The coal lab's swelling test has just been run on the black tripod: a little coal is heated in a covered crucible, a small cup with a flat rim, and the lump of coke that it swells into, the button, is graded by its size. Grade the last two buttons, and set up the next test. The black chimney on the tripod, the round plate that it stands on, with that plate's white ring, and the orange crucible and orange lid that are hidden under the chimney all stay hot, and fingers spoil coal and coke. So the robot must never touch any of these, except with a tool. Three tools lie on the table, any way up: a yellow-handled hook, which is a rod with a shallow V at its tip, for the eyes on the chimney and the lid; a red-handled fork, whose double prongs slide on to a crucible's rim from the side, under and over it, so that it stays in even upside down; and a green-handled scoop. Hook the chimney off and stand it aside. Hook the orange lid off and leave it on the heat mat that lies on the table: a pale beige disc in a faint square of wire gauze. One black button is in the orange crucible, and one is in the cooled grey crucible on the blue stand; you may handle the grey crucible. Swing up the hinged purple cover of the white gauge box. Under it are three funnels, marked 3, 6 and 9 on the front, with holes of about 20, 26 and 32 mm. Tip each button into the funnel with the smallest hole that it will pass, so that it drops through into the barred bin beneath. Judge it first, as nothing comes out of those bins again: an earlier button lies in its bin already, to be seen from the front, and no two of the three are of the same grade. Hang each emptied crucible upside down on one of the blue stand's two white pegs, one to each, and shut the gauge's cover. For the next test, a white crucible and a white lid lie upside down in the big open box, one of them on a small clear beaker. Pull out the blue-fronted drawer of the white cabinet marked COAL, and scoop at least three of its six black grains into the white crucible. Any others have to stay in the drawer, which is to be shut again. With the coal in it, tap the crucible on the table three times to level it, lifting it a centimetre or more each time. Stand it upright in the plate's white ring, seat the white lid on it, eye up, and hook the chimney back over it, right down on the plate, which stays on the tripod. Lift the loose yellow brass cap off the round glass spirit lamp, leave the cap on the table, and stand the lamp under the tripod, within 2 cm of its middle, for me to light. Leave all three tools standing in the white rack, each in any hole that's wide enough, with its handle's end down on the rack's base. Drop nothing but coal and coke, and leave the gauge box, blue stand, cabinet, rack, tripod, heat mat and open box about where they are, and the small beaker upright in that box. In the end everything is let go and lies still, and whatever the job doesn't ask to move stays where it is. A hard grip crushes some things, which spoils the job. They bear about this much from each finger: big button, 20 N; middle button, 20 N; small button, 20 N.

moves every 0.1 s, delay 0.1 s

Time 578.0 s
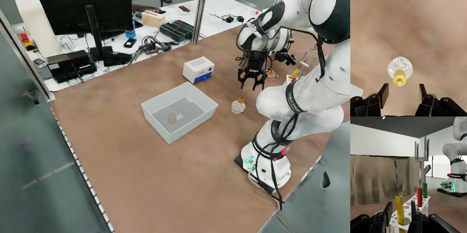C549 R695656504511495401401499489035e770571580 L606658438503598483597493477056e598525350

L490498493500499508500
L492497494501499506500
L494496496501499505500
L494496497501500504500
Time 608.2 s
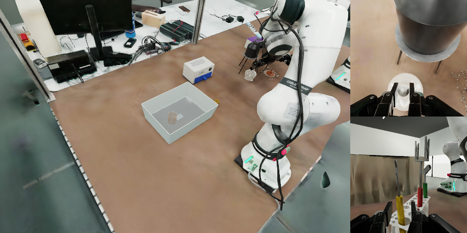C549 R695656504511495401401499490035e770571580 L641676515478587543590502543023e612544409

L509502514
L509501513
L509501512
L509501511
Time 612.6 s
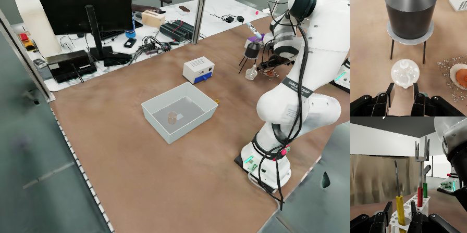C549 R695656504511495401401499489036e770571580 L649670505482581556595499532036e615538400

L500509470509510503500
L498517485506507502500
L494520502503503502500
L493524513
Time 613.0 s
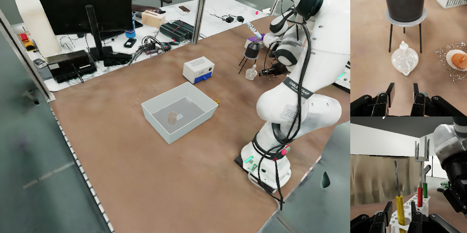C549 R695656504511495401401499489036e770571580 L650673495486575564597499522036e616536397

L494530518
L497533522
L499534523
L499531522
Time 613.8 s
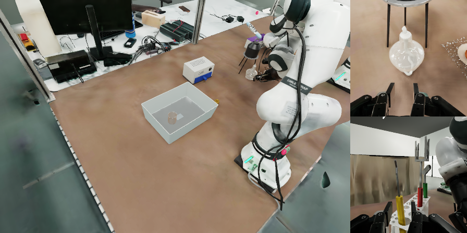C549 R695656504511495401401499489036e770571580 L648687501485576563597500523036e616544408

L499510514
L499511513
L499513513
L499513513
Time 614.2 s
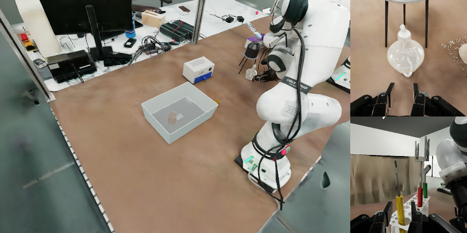C549 R695656504511495401401499489036e770571580 L648689502486576564597500522036e616546410

L499511512
L499509511
L499506510
L499504509
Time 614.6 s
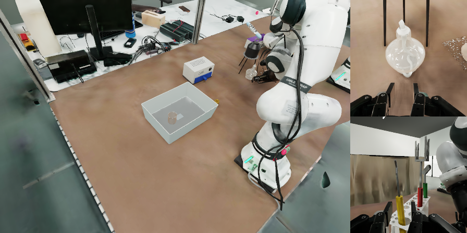C549 R695656504511495401401499489036e770571580 L648691503486576564597500522036e617547412

L499503509
L499503508
L500503507
L500503506
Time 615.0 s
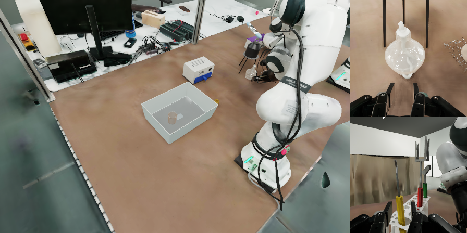C549 R695656504511495401401499489036e770571580 L648691504485575564597500522036e617548412

L500503505
L500503505
L500503505
L500503505
L500503505
L500502504
L500502503
hold
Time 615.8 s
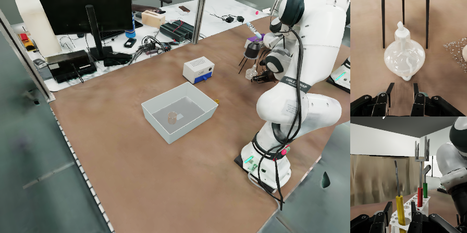C549 R695656504511495401401499489036e770571580 L648692505485575565598500522036e617549413

hold
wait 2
L499499503
L499499506
L498499509
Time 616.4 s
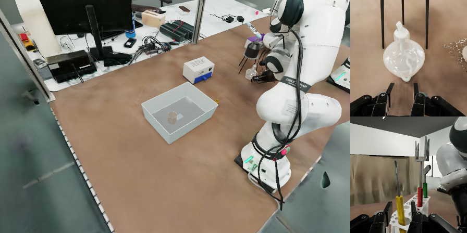C549 R695656504511495401401499489036e770571580 L648692506485575565598500522036e617549413

L497500511
L495501512500500500500
L495502512
L495503512500500501500
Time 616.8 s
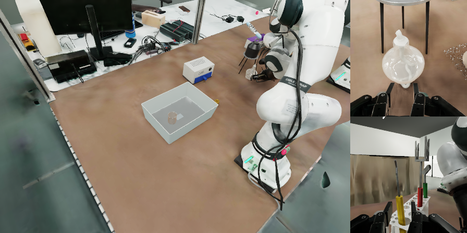C549 R695656504511495401401499489036e770571580 L647691509485574566597499523036e616550414

L496503513
L497502513500501501500
L496502514
L496501514501502502500
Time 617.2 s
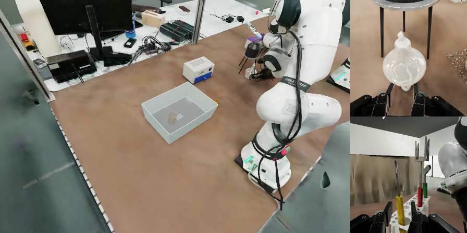C549 R695656504511495401401499489036e770571580 L646692512484573566597499524036e616551415

L495501514
L495501514
L495501514
L496501514500501502500
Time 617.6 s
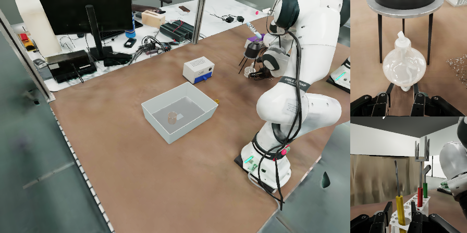C549 R695656504511495401401499489036e770571580 L645692516484572568597499524036e616553417

L496501514
L496501514500502502500
L496501514501502502500
L495501514
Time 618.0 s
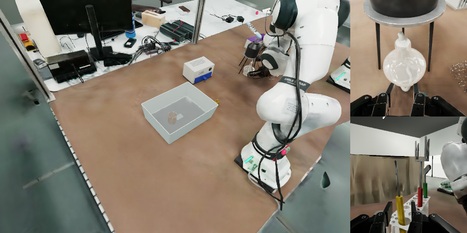C549 R695656504511495401401499489036e770571580 L645691520484571569597499524036e616555418

L495502514
L495501514
L496501514500501501500
L497501510
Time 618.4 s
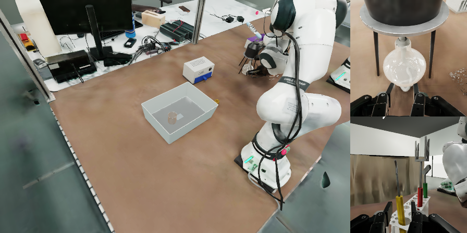C549 R695656504511495401401499489036e770571580 L644691523483570570597499524036e615556419

L497501510
L497501509500502502500
L497501509
L497501509
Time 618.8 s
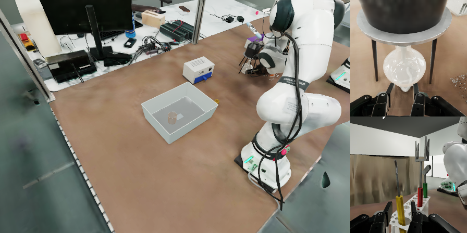C549 R695656504511495401401499489036e770571580 L643691526483569570597499525036e615557420

L497501510
L497501510
L497501507
L498501504
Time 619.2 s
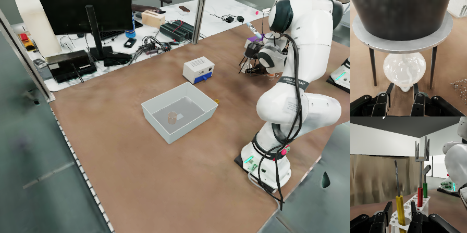C549 R695656504511495401401499489036e770571580 L642691529483568571597499524036e615558421

L499501502
hold
hold
hold
hold
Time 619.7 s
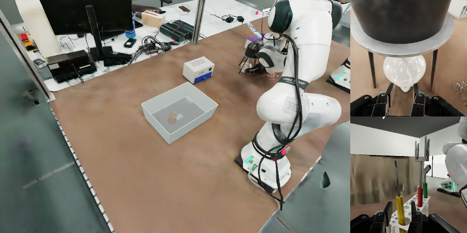C549 R695656504511495401401499489036e770571580 L642691529483568571597499524036e615559422

hold
hold
hold
L500502499
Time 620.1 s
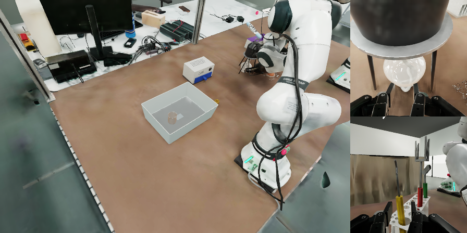C549 R695656504511495401401499489036e770571580 L642691530483568571597501522036e615559422

L500502498
L500501498
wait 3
L502501492
L503500486
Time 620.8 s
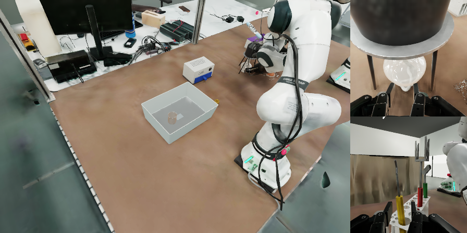C549 R695656504511495401401499489036e770571580 L642692530484569571597500522036e614559422

L505500479
L507498472
L510486460497499499500
L511472451495499498500
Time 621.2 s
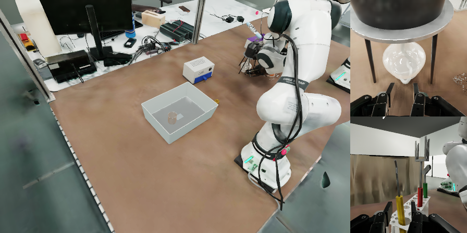C549 R695656504511495401401499489036e770571580 L643694526484571569598501522036e615558421

L511455446490499497500
L509443444487499497500
L505434448485500497540
L499447459489500499540
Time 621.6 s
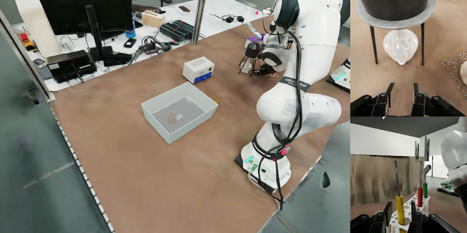C549 R695656504511495401401499489036e770571580 L649686515487579560597498523036e615550414

L495451460488500499540
L494466465490500500539
L495480471493500500528
L494489477497500501516
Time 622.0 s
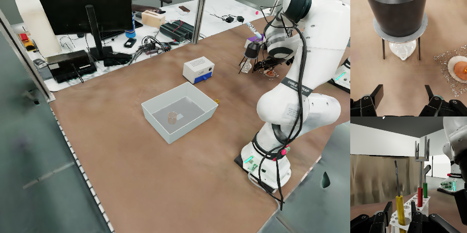C549 R695656504511495401401499489036e770571580 L650673509490586550597499523079e613541404

L495496481
L497499483
L497498485
L497497486
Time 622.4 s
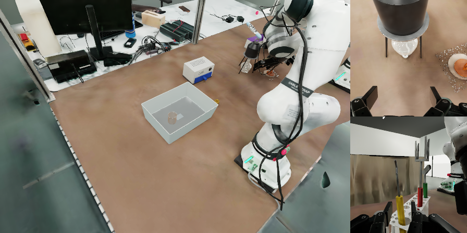C549 R695656504511495401401499489036e770571580 L649672507490586549597499522089e612539402

L497497487
L497497487
L497496488
L497495490
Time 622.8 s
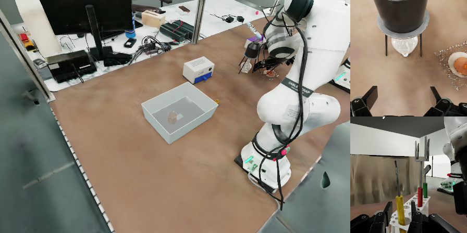C549 R695656504511495401401499489036e770571580 L649672506490587549598499522089e612539402

L496495491
L496495491
L496495491
L496495491
L497495491
L497495491
L497495491
L496495492
L496496494
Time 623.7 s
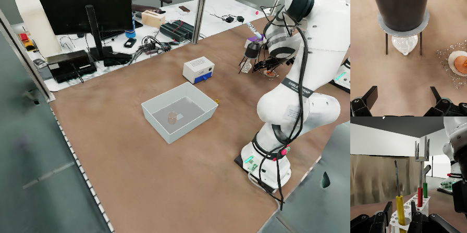C549 R695656504511495401401499489036e770571580 L649672505490587549597499522089e612538401

L496498497
L498500499
hold
L500502501
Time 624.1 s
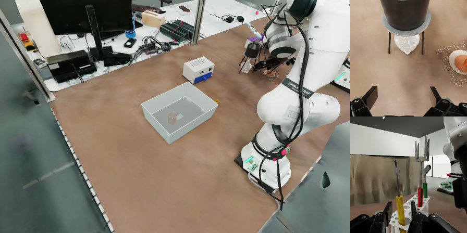C549 R695656504511495401401499489036e770571580 L648670503489587549597499522089e612537399

L500502502
L500502502
L500501502
L500501502
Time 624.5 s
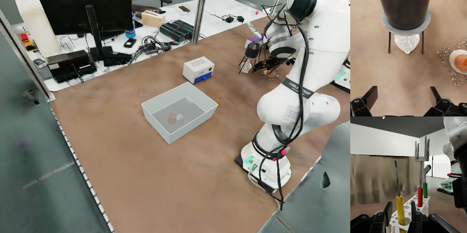C549 R695656504511495401401499489036e770571580 L648670503489587549597499522089e612537399

L500501502
L499502502
L499502502
L499501502
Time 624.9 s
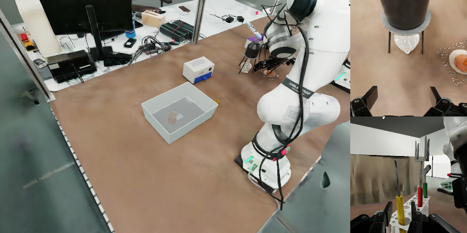C549 R695656504511495401401499489036e770571580 L648670503490587549597499522089e612537399

L499502502
L499501502
L499502502
L499502502
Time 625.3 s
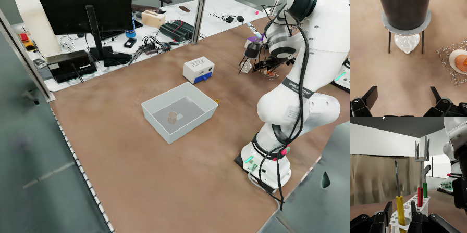C549 R695656504511495401401499489036e770571580 L648670503489587549597499522089e612537399

L500501502
L500501502
L500502502
L499502502
L499502502
done
